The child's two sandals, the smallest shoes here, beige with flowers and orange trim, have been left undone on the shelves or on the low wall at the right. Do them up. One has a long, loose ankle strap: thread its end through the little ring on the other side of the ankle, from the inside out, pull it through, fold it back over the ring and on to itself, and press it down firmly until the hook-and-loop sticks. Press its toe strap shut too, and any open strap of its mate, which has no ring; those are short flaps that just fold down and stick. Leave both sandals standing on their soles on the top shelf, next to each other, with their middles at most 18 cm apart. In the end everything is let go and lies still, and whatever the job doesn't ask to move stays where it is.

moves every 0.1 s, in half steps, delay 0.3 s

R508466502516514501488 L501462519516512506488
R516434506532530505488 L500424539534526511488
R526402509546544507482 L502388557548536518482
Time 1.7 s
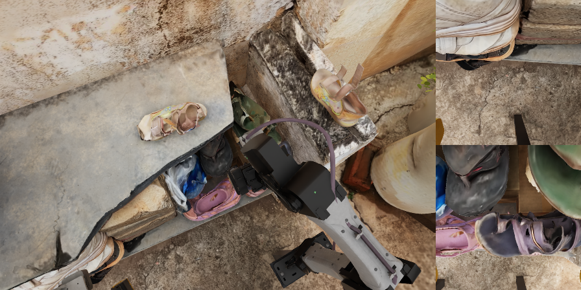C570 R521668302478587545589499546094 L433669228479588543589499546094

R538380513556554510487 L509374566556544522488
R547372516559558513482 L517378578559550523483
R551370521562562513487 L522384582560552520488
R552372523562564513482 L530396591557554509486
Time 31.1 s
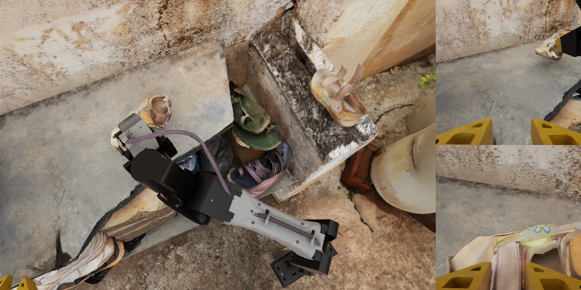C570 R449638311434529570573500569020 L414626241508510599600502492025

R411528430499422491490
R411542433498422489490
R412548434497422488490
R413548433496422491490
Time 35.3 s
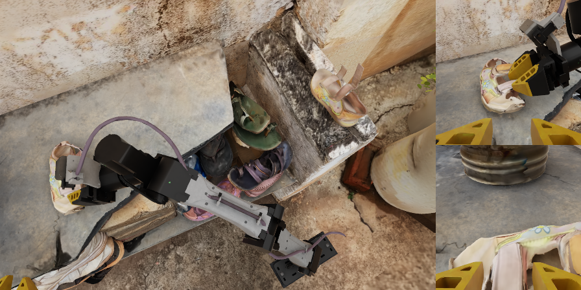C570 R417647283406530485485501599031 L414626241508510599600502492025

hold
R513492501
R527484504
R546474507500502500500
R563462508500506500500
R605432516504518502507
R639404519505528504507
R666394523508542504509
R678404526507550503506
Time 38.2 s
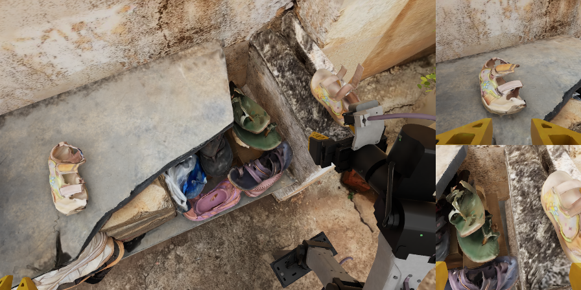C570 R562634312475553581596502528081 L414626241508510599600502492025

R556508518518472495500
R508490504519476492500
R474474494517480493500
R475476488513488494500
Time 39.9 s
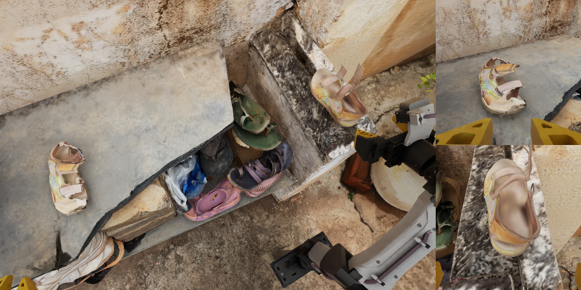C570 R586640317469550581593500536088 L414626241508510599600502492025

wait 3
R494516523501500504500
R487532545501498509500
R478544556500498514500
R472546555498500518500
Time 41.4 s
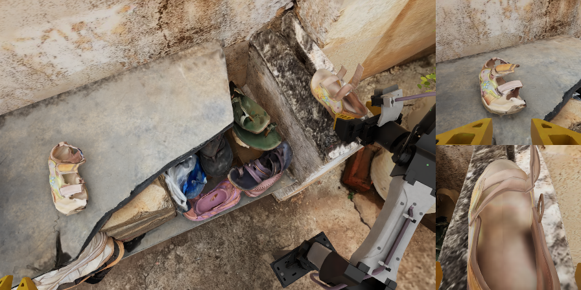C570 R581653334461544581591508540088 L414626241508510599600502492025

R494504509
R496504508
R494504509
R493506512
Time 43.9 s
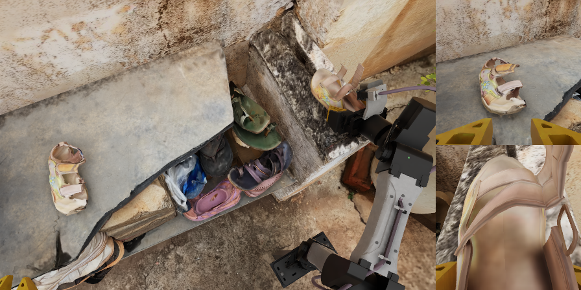C570 R577658340462544581592509539062 L414626241508510599600502492025

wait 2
R499478498
R499458498
R498438501
R501426509506500498500
R501448509
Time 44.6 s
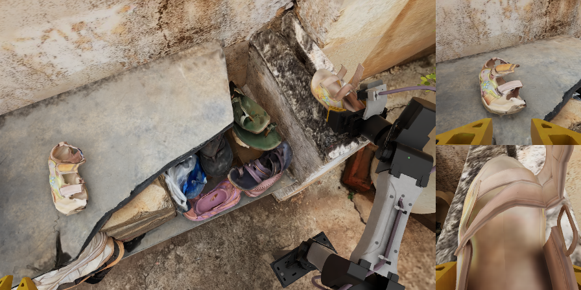C570 R577658340462545580592510538062 L414626241508510599600502492025

R501472509
R501488509
R501490509
R500488507
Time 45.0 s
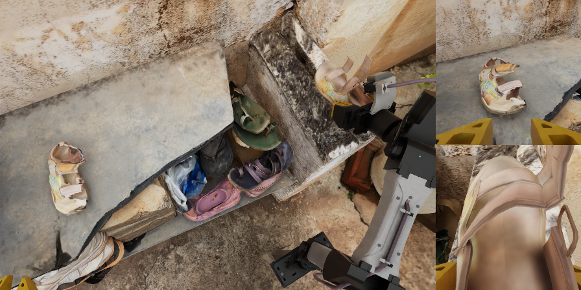C570 R577649339463544581592508538062 L414626241508510599600502492025

R499490506
R498494504
hold
hold
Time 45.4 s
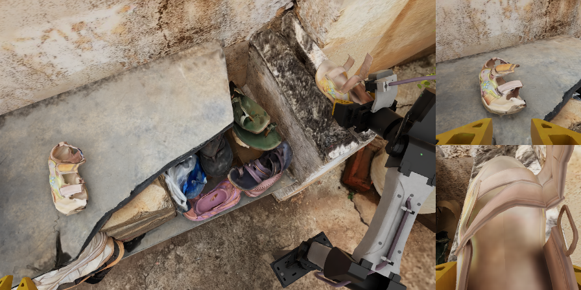C570 R578648340463545581592509538062 L414626241508510599600502492025

hold
hold
hold
R447492486502498499500
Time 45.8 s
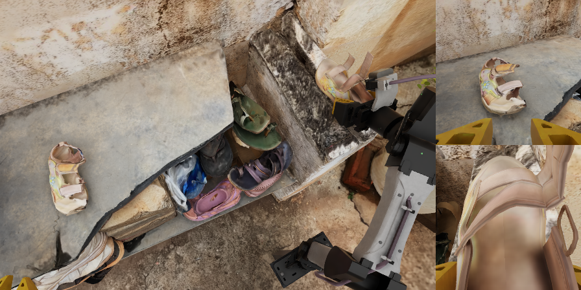C570 R577648340462544581592509538062 L414626241508510599600502492025

R395482470
R357476454503498498500
R357472443504506499500
R370482448503512501500
R381500457496518501500
R388514467493524500500
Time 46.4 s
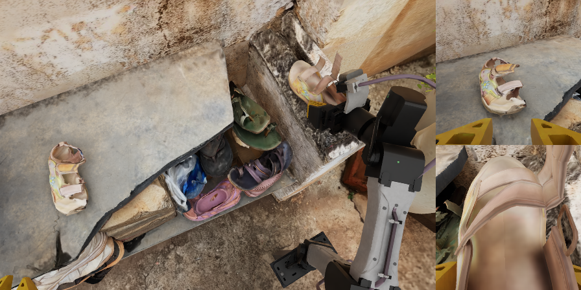C570 R556644336456543579588507546062 L414626241508510599600502492025

R392518472496528498500
R396518472499532498500
R398518478500536500500
R395522484499536498500
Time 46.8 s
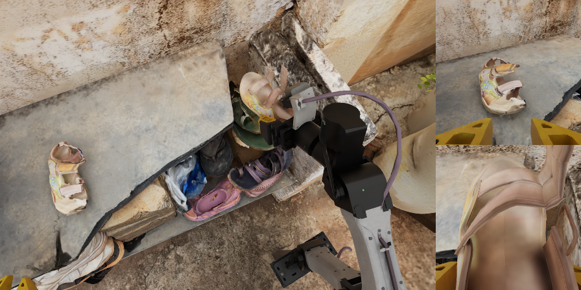C570 R527641326450542576585507552062 L414626241508510599600502492025

R392514487502536499500
R391498482508534502500
R393488478509532503500
R392488477509532503500
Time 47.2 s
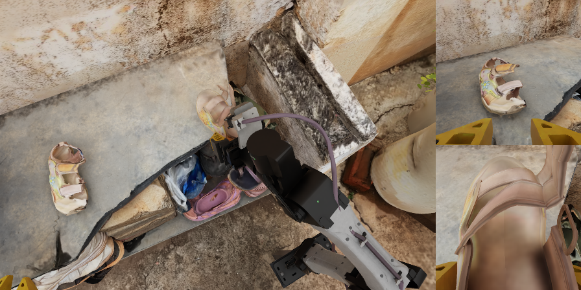C570 R504644318452545575586506551062 L414626241508510599600502492025

R388492477508530504500
R393498478508528504500
R402502480508526504500
R422504485508524504500
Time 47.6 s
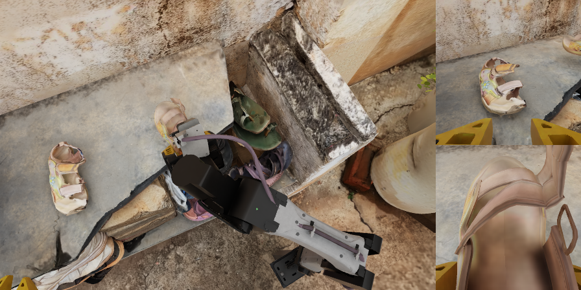C570 R476646309457546578589505546062 L414626241508510599600502492025

R438506487506522505500
R446508488507518507500
R445510487508516509500
R468506495509514506500
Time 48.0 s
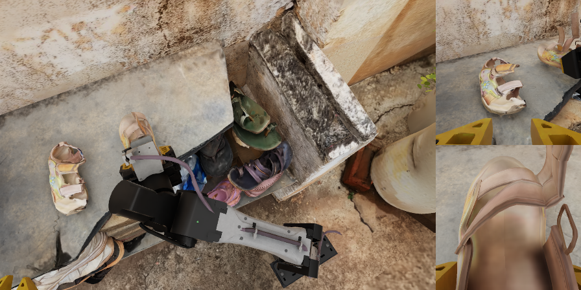C570 R456649303461546580591504542062 L414626241508510599600502492025

R492502506508512502500
R510494515507512500500
R516486516508512502500
R514490517509512499500
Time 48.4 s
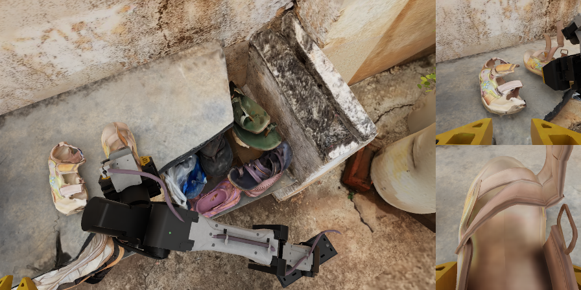C570 R445652299462545581591507540062 L414626241508510599600502492025

R513498515508510497500
R509500513506508498500
R507504510503506498500
R508498504
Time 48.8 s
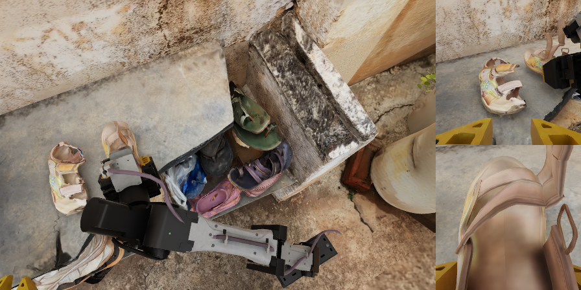C570 R446650299463543582592507538062 L414626241508510599600502492025

R506494501
R504494499
R503496501
R502496499
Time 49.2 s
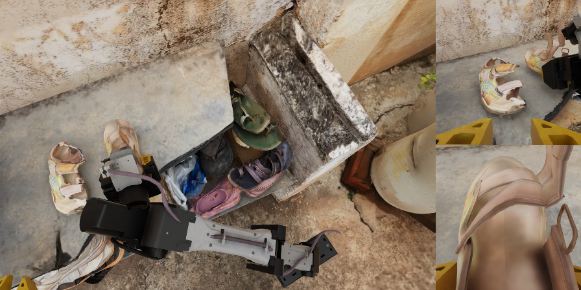C570 R446651300466542584593505536062 L414626241508510599600502492025

R502496499
R502496499
R502494499
R502494499
R502496499
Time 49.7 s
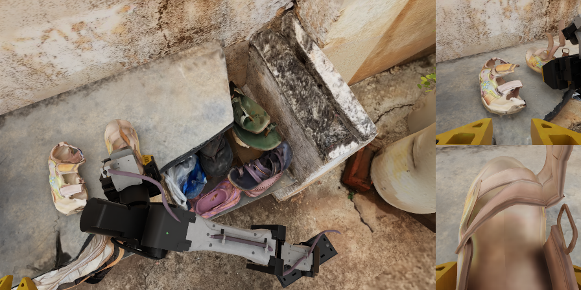C570 R447651300466542584593505535062 L414626241508510599600502492025

R500496500
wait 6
R500502500503496501500
R500508500506494501500
R508514497504494495500
R512516497503494491500
R507520500504494492500
R504522499504494492500
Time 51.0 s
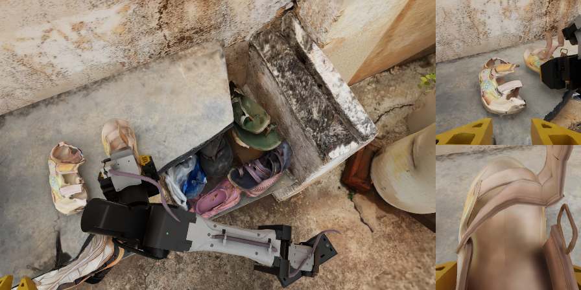C570 R446651300464539584593509536062 L414626241508510599600502492025

R504524499502496489500
R506522501500496490500
R504518499500496493500
R504522499501498494500
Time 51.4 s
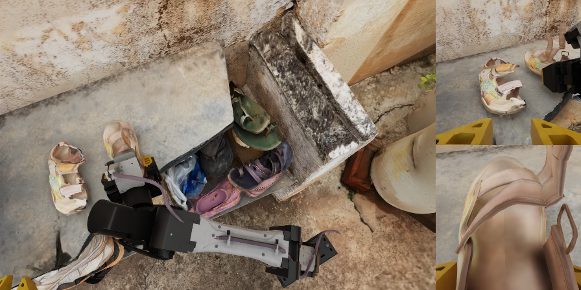C570 R446653300462538584592508538062 L414626241508510599600502492025

R506522501
R507518500501498494500
R506524501500498493500
R506530501500498490500
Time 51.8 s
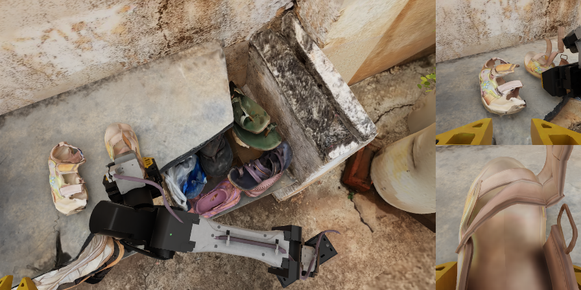C570 R446655300462538584592507538062 L414626241508510599600502492025

R506532501500498490500
R504532502499498488500
R500500500500500500500
hold
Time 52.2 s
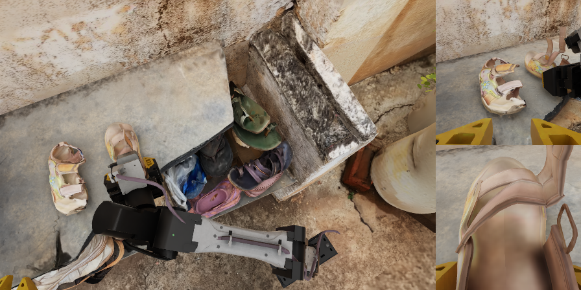C570 R446655300461537584592510538062 L414626241508510599600502492025

hold
hold
R500502500500500500517
R500500500500500500517
R500502500500500500511
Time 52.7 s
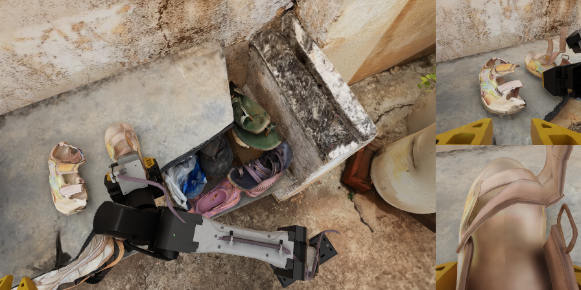C570 R446655300461536584592511538062 L414626241508510599600502492025

hold
hold
hold
hold
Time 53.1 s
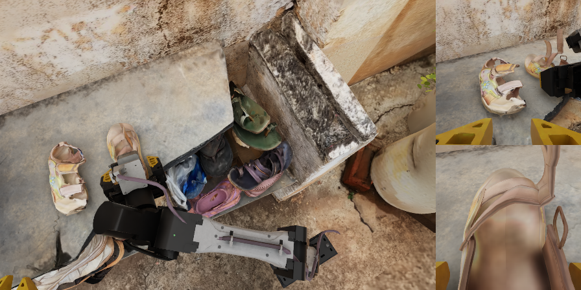C570 R447655300461536584592511538078 L414626241508510599600502492025

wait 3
R511494478
R522484454
R535474437
R534466426
R538462435
R539458444502504506500
R547456466505486507495
R548454482509468506495
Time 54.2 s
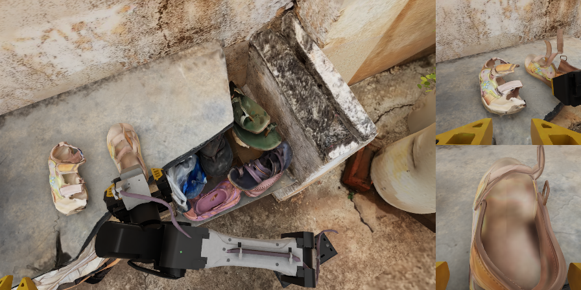C570 R451653290461538584591508540078 L414626241508510599600502492025

R562466499513448494490
R561482512517434479490
R544504518520426469490
R525516512522418468490
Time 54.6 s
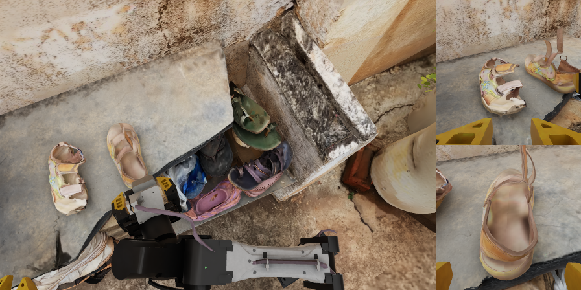C570 R458645285451532581587516547072 L414626241508510599600502492025

R499522520518412473490
R483518531513408479490
R463516542510404486490
R448512545507398493490
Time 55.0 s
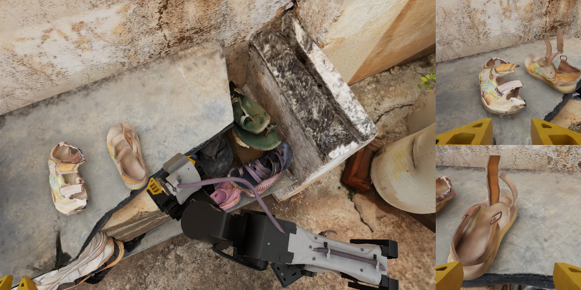C570 R472638293432528568572507569057 L414626241508510599600502492025

R439504549506394498490
R442500549503394501490
R451498545502394503490
R457488547504396509490
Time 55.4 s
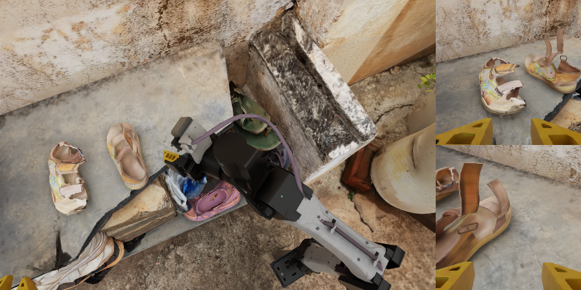C570 R473638306417529547550501587044 L414626241508510599600502492025

R466490518506422513490
R476492492510446518490
R490492471506466513490
R494486473505476511490
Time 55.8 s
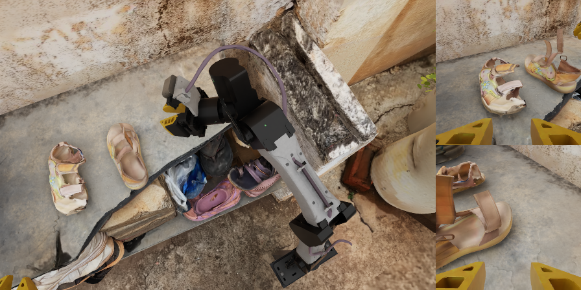C570 R467638323406533504506505600027 L414626241508510599600502492025

R493502483499484506492
R492510488497488502494
R492512496498492501495
R493514500497494499495
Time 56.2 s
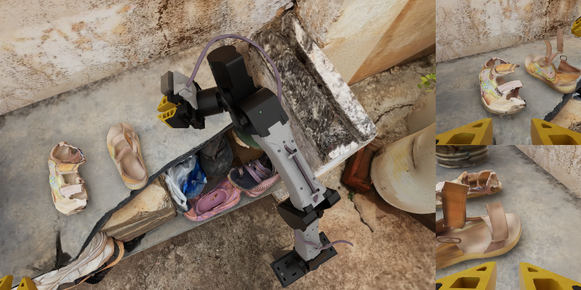C570 R465636322404528492491500600012 L414626241508510599600502492025

R493514505
R495514506
R496508505
hold
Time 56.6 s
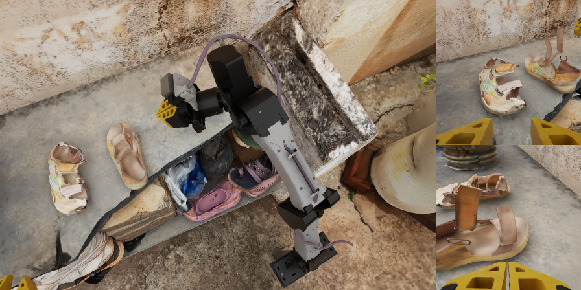C570 R465635321404526487487500599000 L414626241508510599600502492025

R502494499
hold
hold
hold
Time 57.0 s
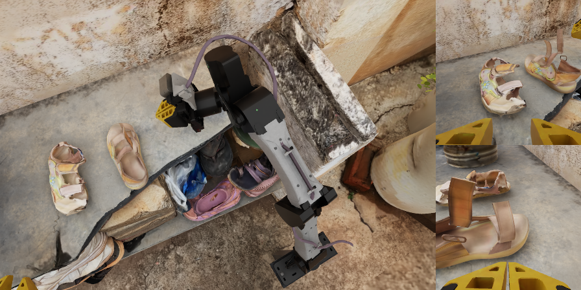C570 R464637321405526486486501599000 L414626241508510599600502492025

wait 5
R473516496498500497500
R448530492495496496500
R442534493494496495500
R434534492492498496500
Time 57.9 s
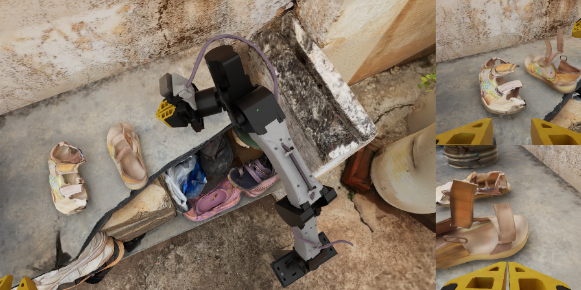C570 R464637321405526486486501599000 L414626241508510599600502492025

R433526490493502497500
R433514483
R434508482496504501500
R442506486497506502500
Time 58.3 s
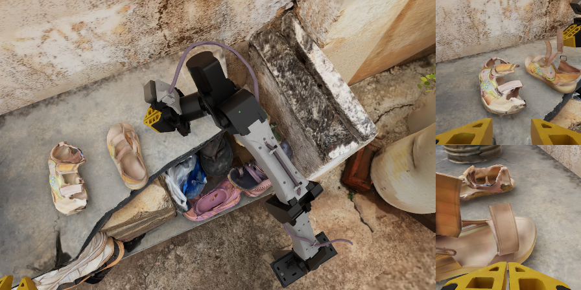C570 R455642320406528482483503598000 L414626241508510599600502492025

R449508489497506502500
R467510494494506499500
R473524496491506494500
R477532501493504493500
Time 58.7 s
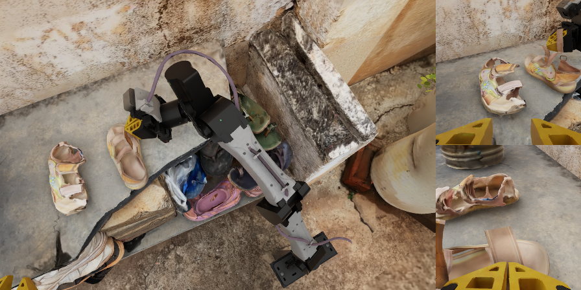C570 R445643316405526482482502598000 L414626241508510599600502492025

R479538502494502492500
R482542502496500491500
R488538503496500491500
R492534503497500492500
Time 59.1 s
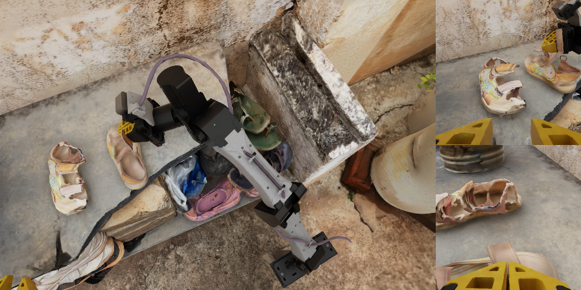C570 R441644315405526482483503598000 L414626241508510599600502492025

R494528502
R494534502500498493500
R496538498499498491500
R497536499499498491500
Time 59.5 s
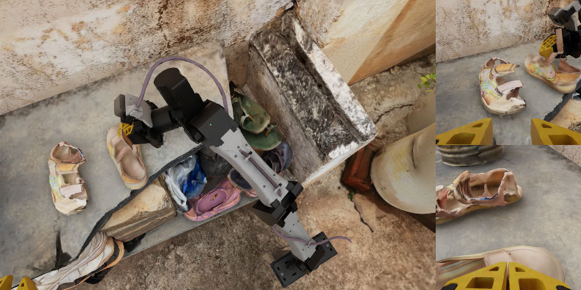C570 R440647315406529482482506598000 L414626241508510599600502492025

R496538501496500491500
R496538501496500491500
R496538501495500489500
R496538501495500489500
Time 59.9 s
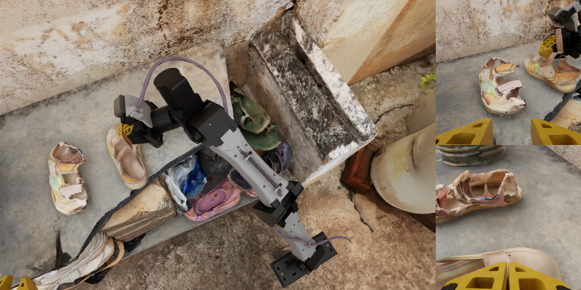C570 R440647315406528481481503598000 L414626241508510599600502492025

R494534502496500491500
R492534506497500492500
R492534506495502493500
R495522506493496500508 L524500520497496495500
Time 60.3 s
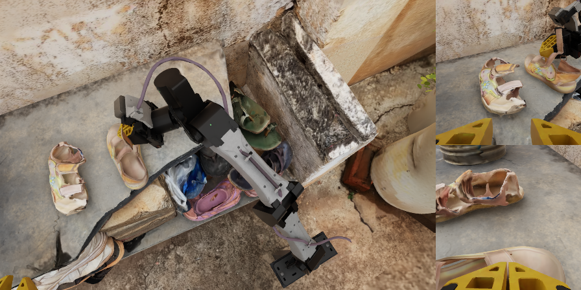C570 R440647314406528481481503598000 L414626241508510599600502492025

R497516507489492502508 L544498540495490489500
R499510506486488505508 L574500544490486461500
R499502503486484507509 L581500544488480443500
R503496501485484510509 L555512549484474445500
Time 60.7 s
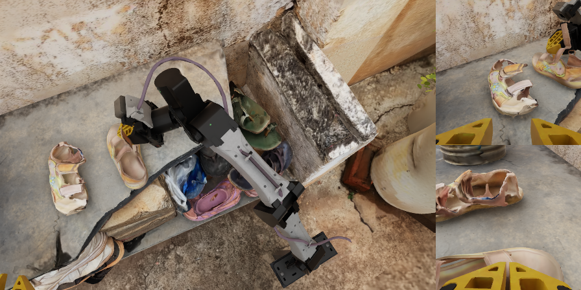C570 R440647315406527481480501598003 L413625242506510599599515492025

R503492498485484510500 L529520550485472452500
R509494496487488506510 L525518551487468463500
R513494498489492502509 L529512553487466470500
R514494503491494501505 L527508547489466476500
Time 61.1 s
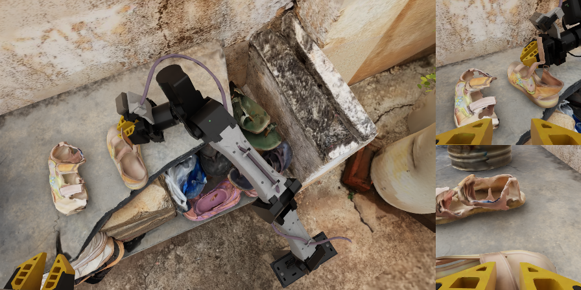C570 R440647316406522475475503597014 L430623251507513599600501493025

R516494501494496502509 L522504546489462481500
R517492503497496502509 L520500547490460485500
R517492503498498501505 L517494542492462488500
R519492499501496502500 L501492548494460492500
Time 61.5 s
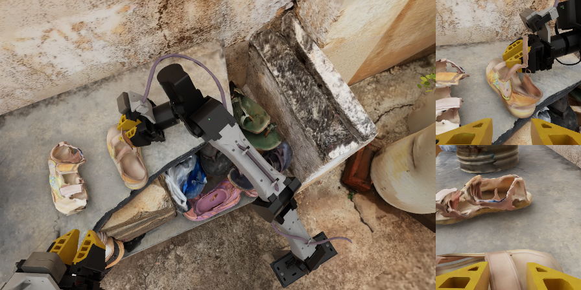C570 R440648315407521470471507595025 L440625260505520598599486498025

R517502500503494501500 L491496557494460492500
R516512499503494501500 L485504566494462492500
R513520501504494502500 L483502567497464495500
R512512499 L485494566499466496500
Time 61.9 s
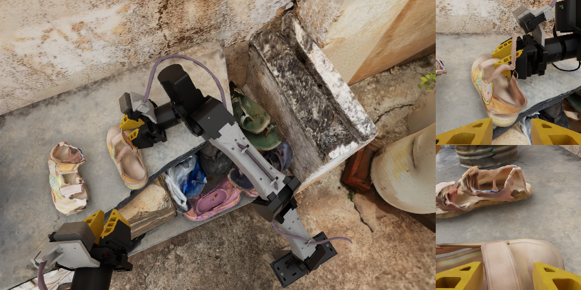C570 R441651316408523469471510595032 L449627269498526596598480507025

R510510500 L489488566502468496500
R508508502 L490486563503472498500
R508510502 L490486553503474498500
R508508502 L490484543504478499500
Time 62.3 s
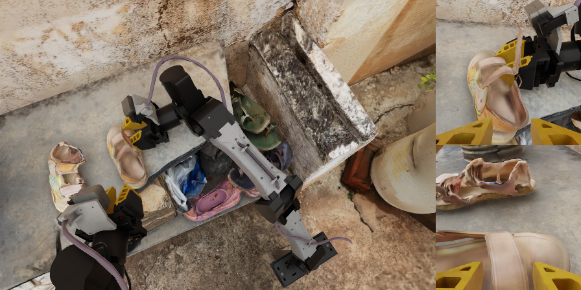C570 R442652315408522467468506594032 L451631282490534594596477519025

R508508502 L491480526507482500500
R508510502495500496500 L492478520507484500500
R508508502 L495476521507486500500
R508508502 L497478524507488500500
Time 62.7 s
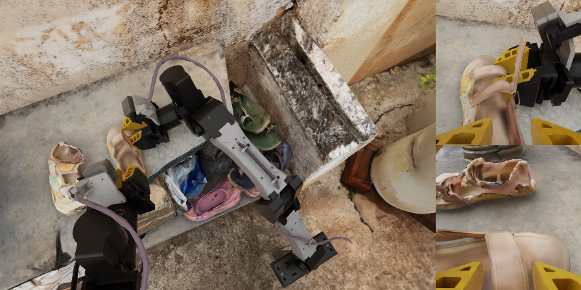C570 R442652315408522467468506594032 L451634291483537591593476527025

R508508502 L496486522504488499500
R508508504 L496486519504488499500
R509508503 L498484518504488499500
R508508502 L497484517504490499500
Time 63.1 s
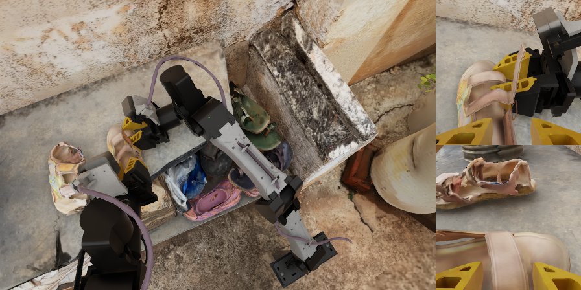C570 R442652315408522467468506594032 L451633294480537591592476530025

R507506503 L497486514504490502500
R507508503 L496486508504492502500
R507506503 L498486504504492502500
R508506504 L496484501506494501500
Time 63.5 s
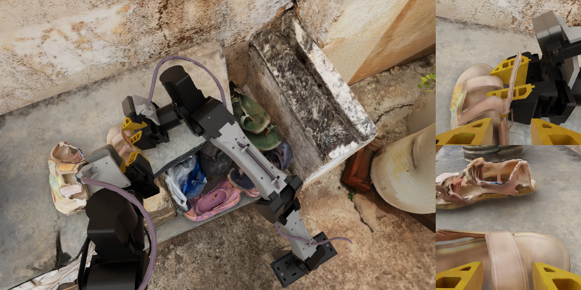C570 R442652315408522467468506594032 L452633297478537590591475532025

R507506503 L496484501504494502500
R507506503 L496484501504494502500
R508506504 L496484501504494502500
R507506503 L497488502504494502500
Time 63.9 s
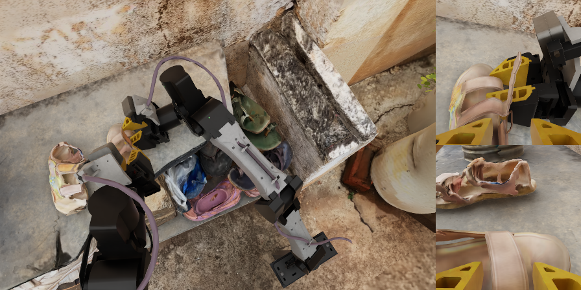C570 R442652315408522467468506594032 L452634298478537590591475533025

R507506503 L498494501
R508506504 L499498503
R508506504 L499496503
R507506503 L499496503
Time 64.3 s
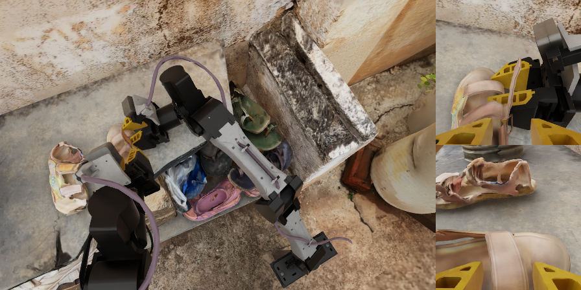C570 R442652315408522467468506594032 L451632298475536590590475535025

R508506504
R508506504
R507506503
R507506503
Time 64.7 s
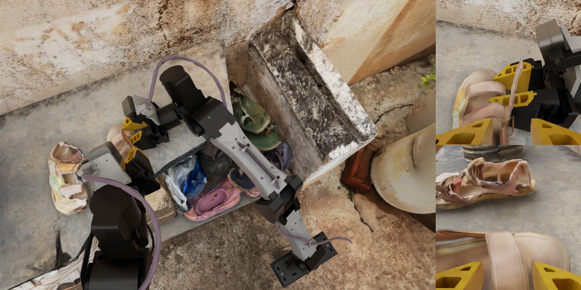C570 R442652315408522467467506594032 L451632298474536590590476536025

R508506504
R508506504495502496494
R507506503496500498494
R507506503496500498488
R507506503498502497488
